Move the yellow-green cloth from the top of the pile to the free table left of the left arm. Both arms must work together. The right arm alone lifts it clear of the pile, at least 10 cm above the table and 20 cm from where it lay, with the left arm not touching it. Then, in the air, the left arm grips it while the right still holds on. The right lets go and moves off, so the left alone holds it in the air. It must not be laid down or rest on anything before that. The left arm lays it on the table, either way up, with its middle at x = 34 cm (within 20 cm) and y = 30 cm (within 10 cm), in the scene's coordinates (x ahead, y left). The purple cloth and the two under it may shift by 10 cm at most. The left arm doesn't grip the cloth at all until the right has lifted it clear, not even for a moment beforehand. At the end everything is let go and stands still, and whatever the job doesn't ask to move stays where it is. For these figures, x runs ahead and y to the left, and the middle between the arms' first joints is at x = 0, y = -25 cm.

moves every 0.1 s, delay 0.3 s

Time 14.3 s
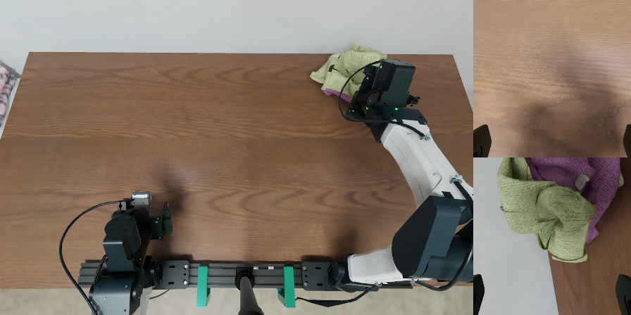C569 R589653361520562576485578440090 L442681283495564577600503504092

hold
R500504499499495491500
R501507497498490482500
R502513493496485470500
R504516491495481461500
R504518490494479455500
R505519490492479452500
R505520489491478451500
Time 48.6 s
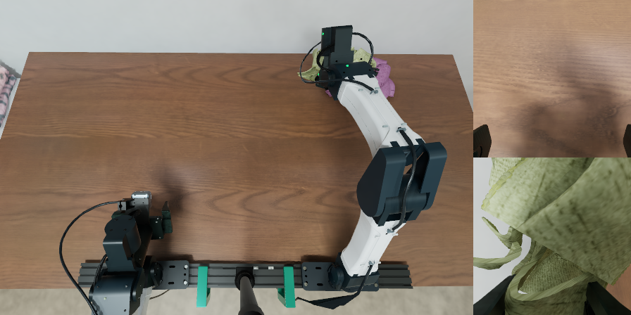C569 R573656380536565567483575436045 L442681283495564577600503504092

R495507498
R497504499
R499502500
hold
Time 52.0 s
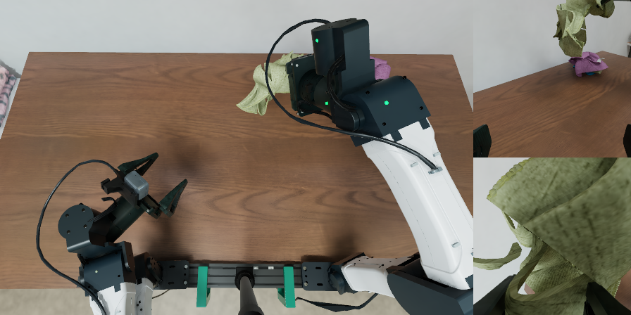C569 R529614340477568570524574437045 L466637296566504575575499434092

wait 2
L507495508500502500500
L515492515500505500500
L524487528499507500500
L529485537498507501500
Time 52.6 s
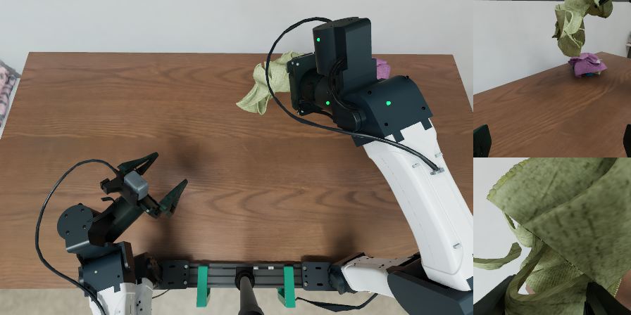C569 R529614340477567570524574437045 L466636296567503574574500433092

L529484541498506501500
L527484540500505501500
L519488532500503501500
L515489524501502501500
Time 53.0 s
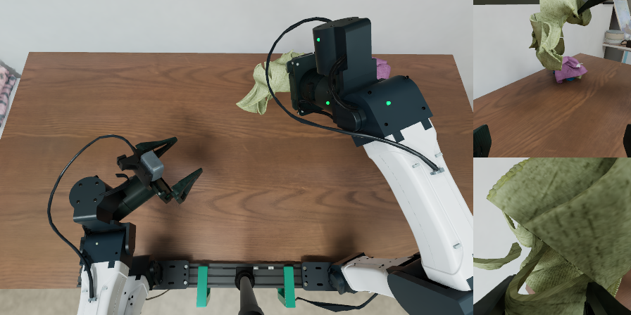C569 R529614340477567570524574437045 L477631304578504563563499422092

L507493514
L502496508
L498498504
L498499503
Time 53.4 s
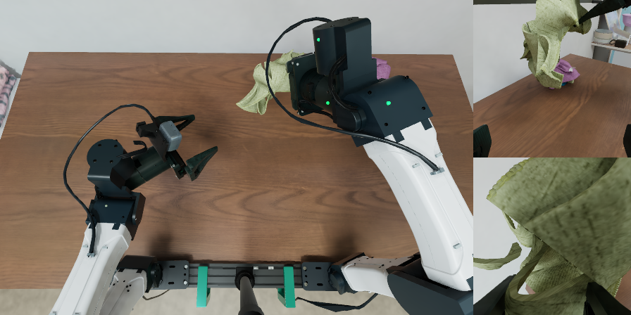C569 R529614340477567570524574437045 L485628314582506557557497418092

L498499503
L499500502
hold
hold
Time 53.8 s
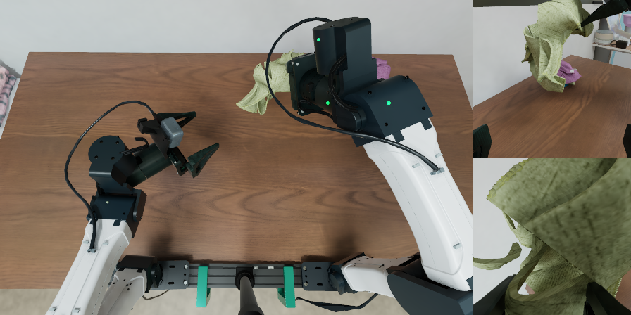C569 R529614340477567570524574437045 L485627315582506557558498418092

hold
hold
L510498508
L519497517499501501500
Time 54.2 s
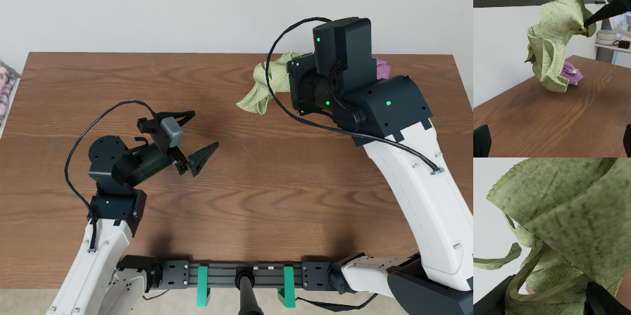C569 R529614340477567570524574437045 L485627315581506558559498419092

L529495527498500502500
L533493533498498502500
L528494530499497502500
L520497526498496502500
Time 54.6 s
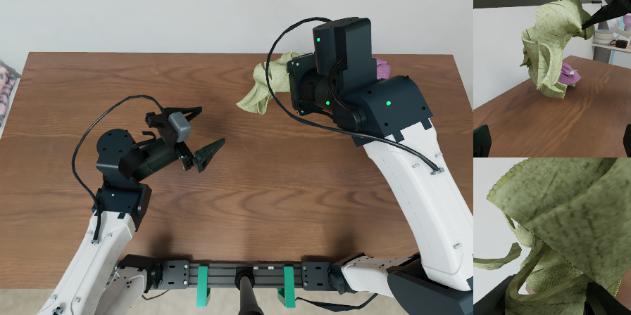C569 R529614340477567570524574437045 L489626318583506556556499417092

L509500516499496501500
L503501509499497501500
L499502504
L499501502
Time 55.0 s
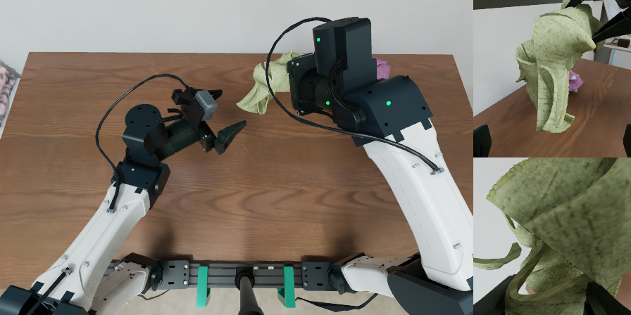C569 R529614340477567570524574437045 L499624327582508556556499417092

hold
L500503500
L500502500
hold
